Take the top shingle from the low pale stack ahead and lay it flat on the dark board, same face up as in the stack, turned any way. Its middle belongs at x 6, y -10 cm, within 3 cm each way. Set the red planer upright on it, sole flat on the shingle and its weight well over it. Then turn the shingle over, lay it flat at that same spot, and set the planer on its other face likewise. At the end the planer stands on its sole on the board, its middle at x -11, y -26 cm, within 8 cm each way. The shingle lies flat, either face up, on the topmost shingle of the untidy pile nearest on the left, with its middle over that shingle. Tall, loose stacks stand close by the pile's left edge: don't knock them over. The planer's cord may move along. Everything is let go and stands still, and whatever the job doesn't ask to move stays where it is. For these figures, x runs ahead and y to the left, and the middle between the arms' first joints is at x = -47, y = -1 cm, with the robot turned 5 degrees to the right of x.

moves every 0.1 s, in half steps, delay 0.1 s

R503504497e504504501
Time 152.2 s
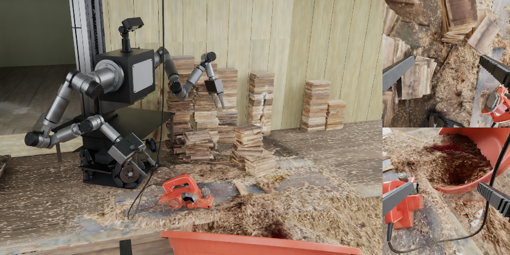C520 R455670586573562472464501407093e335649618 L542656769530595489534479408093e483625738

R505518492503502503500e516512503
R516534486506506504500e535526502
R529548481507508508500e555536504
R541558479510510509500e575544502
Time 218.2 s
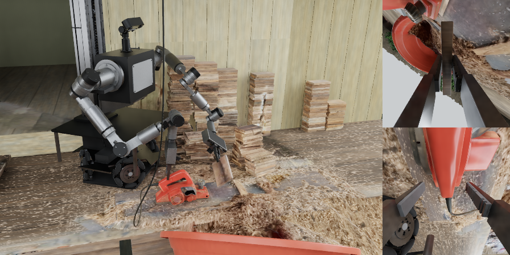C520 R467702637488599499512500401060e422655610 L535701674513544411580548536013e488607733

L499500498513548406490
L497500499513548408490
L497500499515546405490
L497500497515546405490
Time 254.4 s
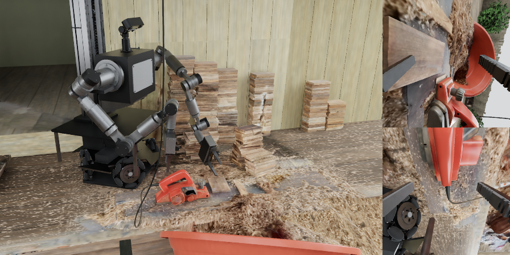C520 R467689636489599499513500401092e423654626 L534716681539544419519410460091e492612738

L492508526497508497500
L493510528497508497500
L495508521497506499500
L498518511
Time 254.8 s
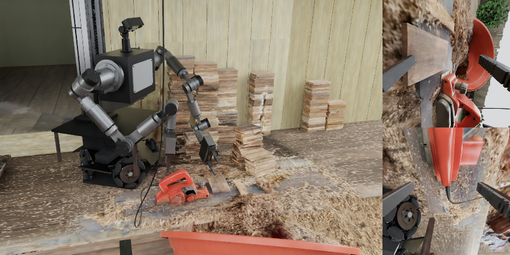C520 R467689636489599499513500401092e423654626 L533718687535542416516409461091e493616741

L498526505
L498530505
L499518504
L500518500
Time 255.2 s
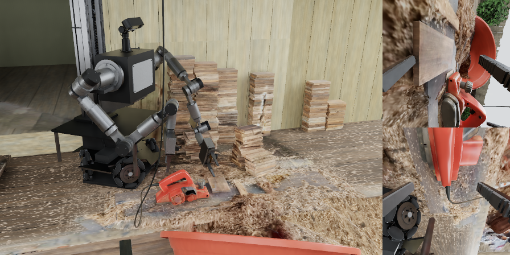C520 R467689636489599499513500401092e423654626 L532723687534542416516409461091e493621744

L501524496
L499526498
L505516490
L510506480
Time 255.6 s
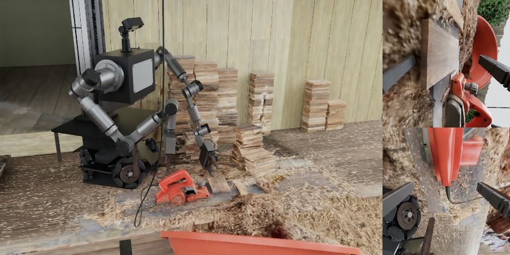C520 R467689636489599499513500401092e423654626 L533727686534542416515409461091e493624746

L507500483
L507500483
L511500477
L507500483
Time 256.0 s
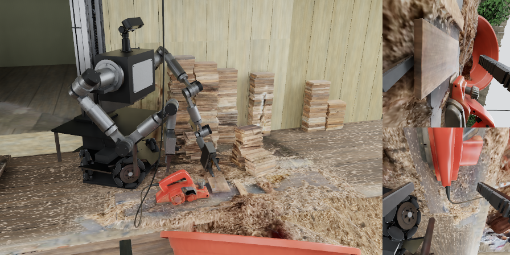C520 R467689636489599499513500401092e423654626 L535727681534542416515409461091e493624746

L501494497501502497485
L498486505501502496485
L497482503502502495476
L496482501502500495481
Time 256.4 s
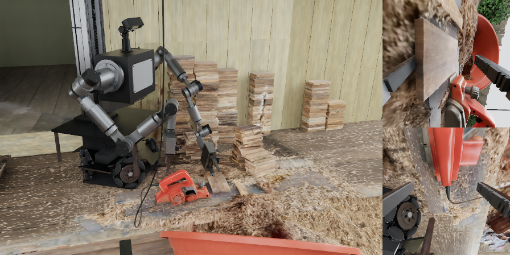C520 R467689636489599499513500401092e423654626 L534725682534543416513410459071e492623745

L497482499502500495474
L497484499502502495481
L499484496501502496474
L501484496501502496480
